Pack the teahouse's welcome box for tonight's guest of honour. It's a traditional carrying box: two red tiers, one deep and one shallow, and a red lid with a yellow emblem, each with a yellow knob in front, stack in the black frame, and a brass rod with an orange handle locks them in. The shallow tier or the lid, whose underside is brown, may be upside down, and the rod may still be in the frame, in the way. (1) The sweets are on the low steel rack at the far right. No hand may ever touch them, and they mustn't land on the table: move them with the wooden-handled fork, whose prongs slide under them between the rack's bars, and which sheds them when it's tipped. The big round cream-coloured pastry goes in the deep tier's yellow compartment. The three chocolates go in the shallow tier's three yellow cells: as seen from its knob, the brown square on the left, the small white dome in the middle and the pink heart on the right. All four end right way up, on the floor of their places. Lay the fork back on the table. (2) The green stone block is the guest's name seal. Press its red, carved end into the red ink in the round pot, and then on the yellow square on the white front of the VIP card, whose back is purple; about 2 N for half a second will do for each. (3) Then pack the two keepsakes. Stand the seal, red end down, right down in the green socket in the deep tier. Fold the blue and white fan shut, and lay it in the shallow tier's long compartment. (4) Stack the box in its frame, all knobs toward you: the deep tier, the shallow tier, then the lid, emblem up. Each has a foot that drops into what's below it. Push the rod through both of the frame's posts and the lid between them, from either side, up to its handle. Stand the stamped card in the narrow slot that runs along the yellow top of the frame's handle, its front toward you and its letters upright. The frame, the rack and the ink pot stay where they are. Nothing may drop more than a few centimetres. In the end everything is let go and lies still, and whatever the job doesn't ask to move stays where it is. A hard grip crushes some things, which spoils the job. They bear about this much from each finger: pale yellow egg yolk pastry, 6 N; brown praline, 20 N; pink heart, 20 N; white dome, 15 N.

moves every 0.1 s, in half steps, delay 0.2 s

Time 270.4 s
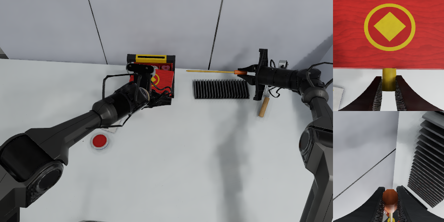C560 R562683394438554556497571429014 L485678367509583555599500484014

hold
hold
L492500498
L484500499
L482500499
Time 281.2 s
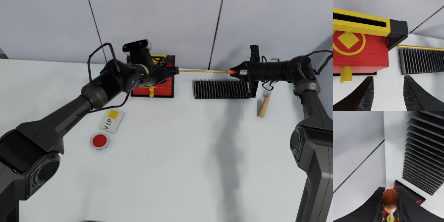C560 R555683394438563546497557418014 L496663377537573557591461490032

R496502500 L497492510
L498494508
L500498504
hold
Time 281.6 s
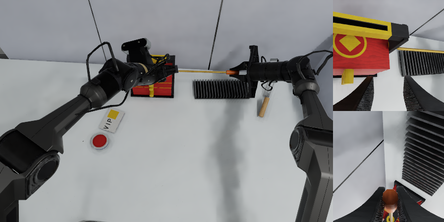C560 R554683394438564546497557418014 L496662378538572558591460490032

hold
hold
hold
R498500500
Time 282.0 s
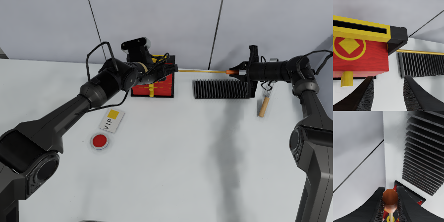C560 R554683394438564546497557418014 L496661378538571559591460490032

R494500502
R492500502500502498490
R492500502
R496500502
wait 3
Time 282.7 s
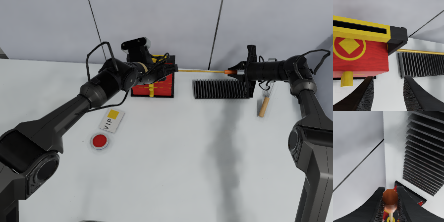C560 R553683394439564546497557418014 L496661378538571559591460490032

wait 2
R498500500
hold
R496500500
R494500500
R488500501
R484500501
R488500501
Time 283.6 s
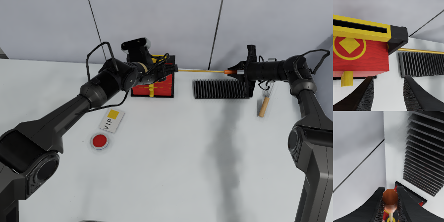C560 R553683394439564547497557418014 L496661378538572559591460490032

R488500499
R486500499
R486498501
R484498501
